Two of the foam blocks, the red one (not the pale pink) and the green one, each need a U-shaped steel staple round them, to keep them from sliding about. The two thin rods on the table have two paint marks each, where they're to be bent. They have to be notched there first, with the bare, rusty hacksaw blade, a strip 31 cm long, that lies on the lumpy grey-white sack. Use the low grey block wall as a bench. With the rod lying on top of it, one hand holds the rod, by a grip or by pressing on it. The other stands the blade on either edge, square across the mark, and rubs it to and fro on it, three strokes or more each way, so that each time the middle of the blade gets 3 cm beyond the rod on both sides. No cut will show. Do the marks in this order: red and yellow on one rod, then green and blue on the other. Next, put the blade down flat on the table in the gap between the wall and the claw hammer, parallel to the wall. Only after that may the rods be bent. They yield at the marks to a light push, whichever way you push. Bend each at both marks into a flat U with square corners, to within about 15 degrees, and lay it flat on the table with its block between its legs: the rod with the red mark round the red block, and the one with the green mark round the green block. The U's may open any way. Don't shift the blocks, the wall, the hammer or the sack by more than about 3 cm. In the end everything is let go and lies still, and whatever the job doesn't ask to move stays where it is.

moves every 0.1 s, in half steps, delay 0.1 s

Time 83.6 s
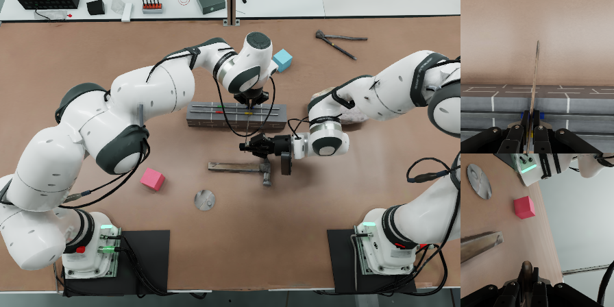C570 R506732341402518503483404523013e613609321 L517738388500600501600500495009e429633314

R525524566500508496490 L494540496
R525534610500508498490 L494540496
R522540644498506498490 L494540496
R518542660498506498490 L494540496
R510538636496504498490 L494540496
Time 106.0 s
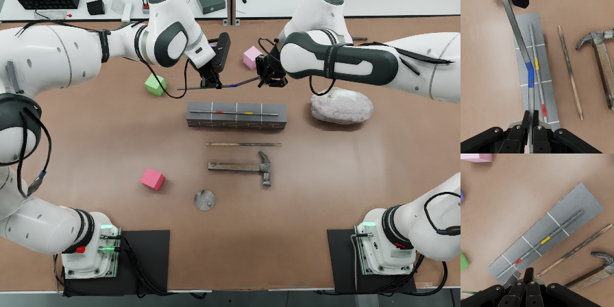C570 R522697384467594499568523431000e615596296 L488703388535593492470503405007e393601306

R433522547 L498510490532588496493
R429524543 L498512490528576498493
R438520535496500504500 L498514490522554500493
R444514529496502504500 L498514490516540502493
R454506523496502504500 L498512492512524502493
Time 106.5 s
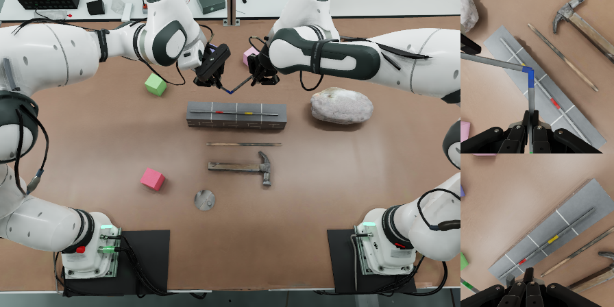C570 R516700388468595497570521431000e610599301 L488703388535593491430520431007e391601307

R462500522496502504500 L498512492508516504493
R466498520498502506500 L498512492506510504494
R468498520498502506500 L498512492504506504494
R476494518500502506500 L498512492500494504494
R484492518500502506500 L498512492496482506494
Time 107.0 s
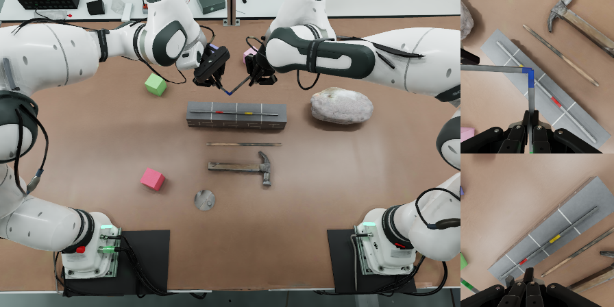C570 R515701388469595496570520431000e609600302 L488703388535593491426522437007e391601307

R504484514502504506500 L498512494486454508494
R522478510502504506500 L496510496476428510494
R528478504504502506500 L496508500478430510494
R528478496504502506500 L494506504482440510494
R520486490 L492506506490460508494
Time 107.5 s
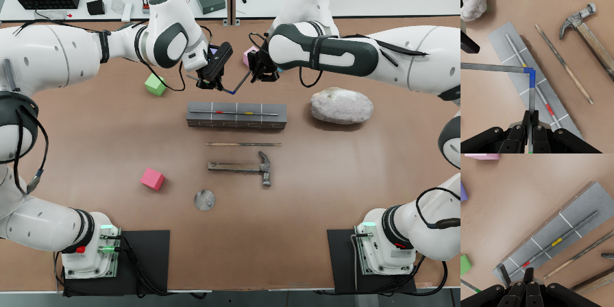C570 R517699390468595497568521430000e610600302 L489704386535593490446511417007e391601307

R512492488 L490506508496474506494
R508496490 L490504508498484506494
R504498492 L490504508500488504494
R502500494 L490504508500490504494
R502498494 L490504508502492504494
